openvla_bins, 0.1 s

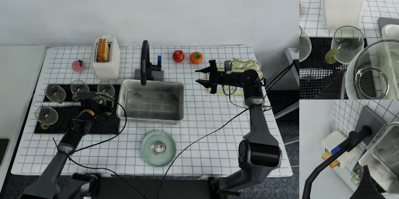R 222 -107 795, -63 -18 76, 16 92 35, 38. L -227 7 828, 13 -41 90, 99 0 -15, 89. Camera 937, -2 -42 -91

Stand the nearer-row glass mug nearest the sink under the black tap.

122 125 128 124 122 134 97 139 125 129 130 130 131 122
